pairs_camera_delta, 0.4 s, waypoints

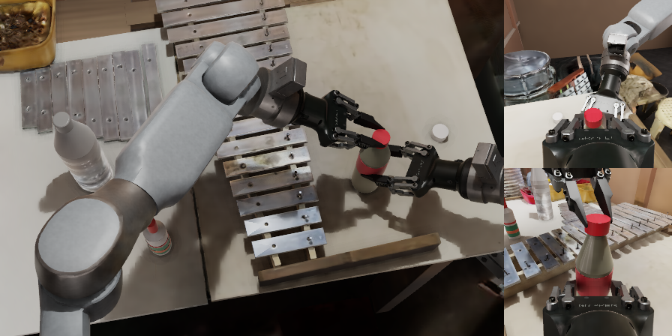R 218 -9 1148, -78 -14 60, 42 -84 34, 52. L 214 -53 1049, 86 26 43, -8 92 -38, 29. Camera 1153, 0 -37 -93

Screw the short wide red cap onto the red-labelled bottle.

R: position x=-1 y=+0 z=+0 rotation rx=+0.0 ry=-0.7 rz=-1.7 grip=-41 | L: position x=+0 y=-1 z=+2 rotation rx=+0.3 ry=+0.0 rz=+0.0 grip=-29
